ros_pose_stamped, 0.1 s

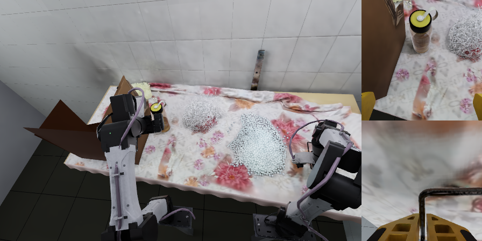R 222 -412 41, -19 -33 -92, 97 -23 -11, 5. L 263 283 333, 66 11 -74, 16 -99 0, 94. Camera -114 5 870, 57 21 -79, 12 -98 -17
right_pose: {position: {x: 0.2219, y: -0.4118, z: 0.0415}, orientation: {x: 0.764, y: 0.616, z: -0.181, w: 0.072}}
right_gripper: {position: 0.0047}
left_pose: {position: {x: 0.2630, y: 0.2827, z: 0.3328}, orientation: {x: -0.931, y: -0.077, z: -0.357, w: 0.028}}
left_gripper: {position: 0.0936}

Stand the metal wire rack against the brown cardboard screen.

right_pose: {position: {x: 0.2308, y: -0.4134, z: 0.0921}, orientation: {x: 0.771, y: 0.605, z: -0.159, w: 0.115}}
right_gripper: {position: 0.0000}
left_pose: {position: {x: 0.2628, y: 0.2827, z: 0.3330}, orientation: {x: -0.930, y: -0.078, z: -0.357, w: 0.028}}
left_gripper: {position: 0.0940}
